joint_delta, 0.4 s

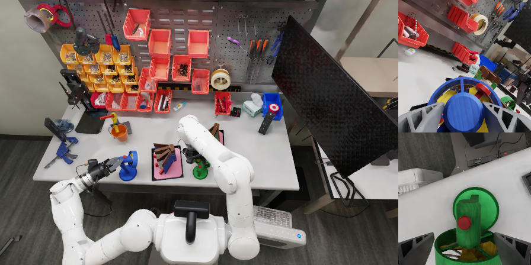R joints 58 -101 -56 -77 68 -34 80, 377 -7 152, -12 -17 -98, 28 94 -20, 54. L joints 137 -36 -147 -86 -71 34 -78, 342 408 180, 67 -74 -4, -60 -58 54, 34. Camera -113 -34 1198, 54 3 -84, 7 -100 1

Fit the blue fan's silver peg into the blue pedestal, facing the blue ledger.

R506505504495498482501461 L500501500501501500499513
